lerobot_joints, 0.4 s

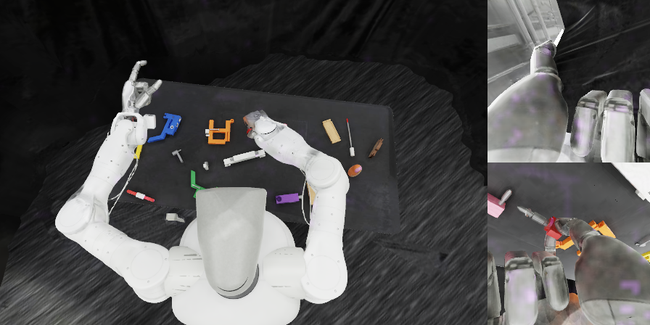R joints 81 -13 -28 56 -75 1 -15, 571 -33 53, 0 11 -99, -100 -9 -1, 8, tips -38 -88 193, -39 -102 194, -24 -78 98, -3 -82 92, 18 -87 80. L joints 68 -62 14 80 -13 -17 18, 630 296 384, 60 -79 15, 80 57 -19, 95, tips -58 42 199, -60 154 197, -25 75 101, -5 78 96, 15 80 86. Camera 42 -27 1288, 30 1 -96, 2 -100 -1
{"right_j1.pos": 81.2, "right_j2.pos": -13.1, "right_j3.pos": -28.0, "right_j4.pos": 55.8, "right_j5.pos": -74.6, "right_j6.pos": 1.3, "right_j7.pos": -14.7, "right_grip.pos": 8, "right_thumb_x.pos": -38.5, "right_thumb_y.pos": -87.6, "right_thumb_z.pos": 192.9, "right_index_x.pos": -39.4, "right_index_y.pos": -101.6, "right_index_z.pos": 194.1, "right_middle_x.pos": -23.6, "right_middle_y.pos": -78.0, "right_middle_z.pos": 98.2, "right_ring_x.pos": -2.7, "right_ring_y.pos": -81.7, "right_ring_z.pos": 91.8, "right_little_x.pos": 17.5, "right_little_y.pos": -86.7, "right_little_z.pos": 80.2, "left_j1.pos": 67.8, "left_j2.pos": -61.8, "left_j3.pos": 14.3, "left_j4.pos": 80.1, "left_j5.pos": -13.4, "left_j6.pos": -17.4, "left_j7.pos": 17.6, "left_grip.pos": 100, "left_thumb_x.pos": -58.4, "left_thumb_y.pos": 42.0, "left_thumb_z.pos": 198.6, "left_index_x.pos": -60.3, "left_index_y.pos": 154.0, "left_index_z.pos": 197.1, "left_middle_x.pos": -25.4, "left_middle_y.pos": 74.9, "left_middle_z.pos": 100.5, "left_ring_x.pos": -5.2, "left_ring_y.pos": 77.6, "left_ring_z.pos": 96.0, "left_little_x.pos": 15.2, "left_little_y.pos": 80.5, "left_little_z.pos": 85.7}

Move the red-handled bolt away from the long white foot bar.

{"right_j1.pos": 82.3, "right_j2.pos": -18.1, "right_j3.pos": -28.9, "right_j4.pos": 61.3, "right_j5.pos": -75.6, "right_j6.pos": -0.4, "right_j7.pos": -15.3, "right_grip.pos": 0, "right_thumb_x.pos": -38.5, "right_thumb_y.pos": -87.5, "right_thumb_z.pos": 193.0, "right_index_x.pos": -39.4, "right_index_y.pos": -101.6, "right_index_z.pos": 194.1, "right_middle_x.pos": -23.6, "right_middle_y.pos": -78.0, "right_middle_z.pos": 98.2, "right_ring_x.pos": -2.7, "right_ring_y.pos": -81.7, "right_ring_z.pos": 91.8, "right_little_x.pos": 17.5, "right_little_y.pos": -86.7, "right_little_z.pos": 80.2, "left_j1.pos": 67.8, "left_j2.pos": -61.8, "left_j3.pos": 14.3, "left_j4.pos": 80.1, "left_j5.pos": -13.4, "left_j6.pos": -17.4, "left_j7.pos": 17.6, "left_grip.pos": 100, "left_thumb_x.pos": -58.4, "left_thumb_y.pos": 42.0, "left_thumb_z.pos": 198.6, "left_index_x.pos": -60.3, "left_index_y.pos": 154.0, "left_index_z.pos": 197.1, "left_middle_x.pos": -25.4, "left_middle_y.pos": 74.9, "left_middle_z.pos": 100.5, "left_ring_x.pos": -5.2, "left_ring_y.pos": 77.6, "left_ring_z.pos": 96.0, "left_little_x.pos": 15.2, "left_little_y.pos": 80.5, "left_little_z.pos": 85.7}
